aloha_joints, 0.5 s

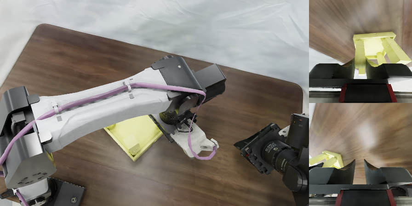R joints 4 67 41 -35 -8 39, 251 -213 88, 47 18 -86, -44 -80 -41, 28. L joints -49 115 100 -75 0 76, 276 22 109, 1 0 -100, -82 57 0, 30. Camera 83 -15 683, 36 10 -93, 27 -96 0
[-0.847, 2.008, 1.746, -1.307, 0.000, 1.332, 0.34, 0.076, 1.166, 0.715, -0.610, -0.143, 0.689, 0.33]

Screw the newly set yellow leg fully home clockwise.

[-0.841, 1.930, 1.632, -1.270, -0.003, 2.013, 0.71, 0.076, 1.166, 0.715, -0.610, -0.143, 0.689, 0.32]
